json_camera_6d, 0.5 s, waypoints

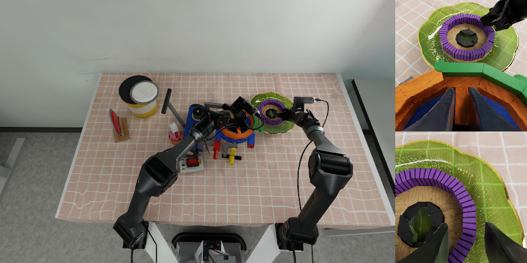R 434 -92 1036, 5 -25 97, 100 3 -4, 32. L 198 -67 911, 64 -10 77, 59 69 -40, 12. Camera 947, -2 -47 -88
{"right": {"position": [0.434, -0.092, 1.036], "rotation": [0.019, -0.969, -0.247, 0.999, 0.031, -0.043], "gripper": 0.032}, "left": {"position": [0.198, -0.067, 0.911], "rotation": [0.493, -0.713, -0.499, 0.595, 0.695, -0.405], "gripper": 0.012}}

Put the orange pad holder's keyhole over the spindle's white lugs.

{"right": {"position": [0.424, -0.072, 1.028], "rotation": [0.041, -0.983, -0.180, 0.999, 0.038, 0.020], "gripper": 0.003}, "left": {"position": [0.198, -0.063, 0.919], "rotation": [0.491, -0.716, -0.496, 0.600, 0.691, -0.403], "gripper": 0.000}}
